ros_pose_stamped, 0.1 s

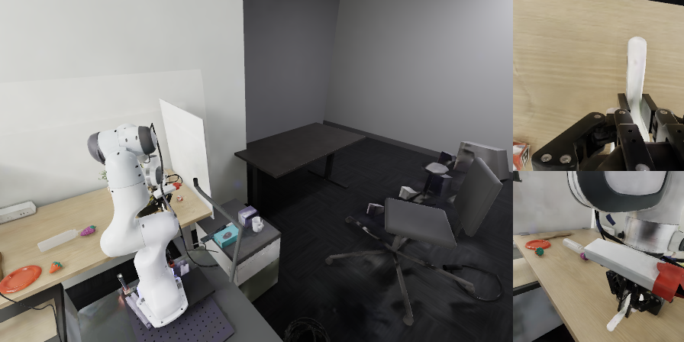R 462 -201 79, -3 -1 -100, -13 99 -1, 19. Camera -762 91 958, 68 -56 -48, -64 -77 0
pose: {position: {x: 0.4618, y: -0.2014, z: 0.0789}, orientation: {x: 0.063, y: -0.998, z: 0.003, w: 0.013}}
gripper: {position: 0.0189}

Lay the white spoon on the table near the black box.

pose: {position: {x: 0.4601, y: -0.2328, z: 0.0605}, orientation: {x: 0.020, y: -1.000, z: 0.000, w: 0.004}}
gripper: {position: 0.0002}
